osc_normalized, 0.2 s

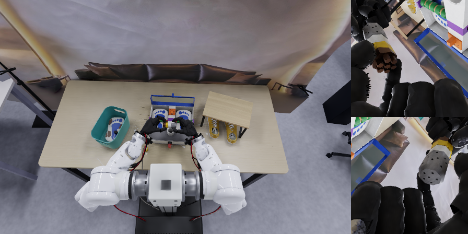R 409 -33 192, 4 100 8, -100 4 -2, 39, tips -49 -120 198, -28 -166 199, -42 -128 96, -29 -131 86, -8 -124 84. L 410 19 194, -2 -100 0, 100 -2 -1, 28, tips -16 134 200, -10 166 186, -28 134 93, -16 135 89, 2 128 78. Camera -147 -24 1279, 49 -2 -87, -2 -100 1

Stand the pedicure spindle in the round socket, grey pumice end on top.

[0.000, -0.001, 0.004, 0.002, -0.004, 0.001, 0.18, 0.000, 0.000, 0.000, 0.000, 0.000, 0.000, 0.000, 0.000, 0.000, 0.000, 0.000, 0.000, 0.000, 0.000, 0.000, 0.000, 0.000, 0.000, 0.000, 0.000, 0.000, 0.70, 0.000, 0.000, 0.000, 0.000, 0.000, 0.000, 0.000, 0.000, 0.000, 0.000, 0.000, 0.000, 0.000, 0.000, 0.000]
